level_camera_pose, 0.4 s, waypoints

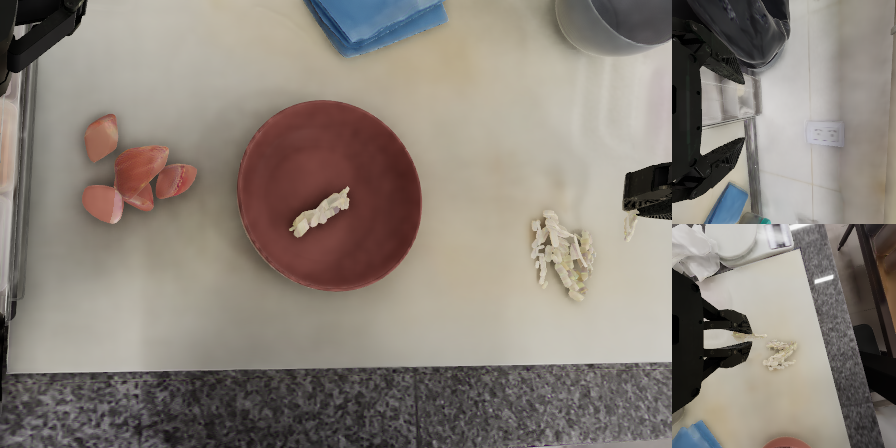R 562 642 180, 0 100 -1, -98 0 21, 16. L -61 527 337, 6 28 96, 100 2 -7, 95. Camera 716, 33 92 20, 94 -34 0
R641661295500600499402500521016 L485632334506528596600502493095

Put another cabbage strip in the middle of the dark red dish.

R601653296493600504415492551000
